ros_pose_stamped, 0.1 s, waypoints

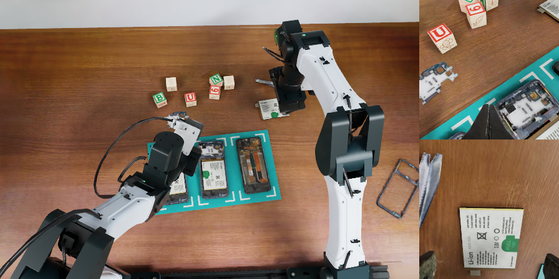R 470 -182 53, -1 0 -100, -99 -15 1, 82. L 343 71 83, 70 -37 -61, -47 -88 0, 0. Camera 37 46 907, 35 -3 -94, -3 -100 1
right_pose: {position: {x: 0.4704, y: -0.1820, z: 0.0531}, orientation: {x: 0.757, y: -0.653, z: -0.002, w: 0.004}}
right_gripper: {position: 0.0817}
left_pose: {position: {x: 0.3427, y: 0.0707, z: 0.0828}, orientation: {x: 0.871, y: -0.220, z: 0.426, w: 0.106}}
left_gripper: {position: 0.0000}

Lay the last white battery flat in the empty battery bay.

right_pose: {position: {x: 0.4706, y: -0.1849, z: 0.0339}, orientation: {x: 0.756, y: -0.654, z: -0.003, w: 0.005}}
right_gripper: {position: 0.0814}
left_pose: {position: {x: 0.3423, y: 0.0705, z: 0.0833}, orientation: {x: 0.875, y: -0.218, z: 0.420, w: 0.104}}
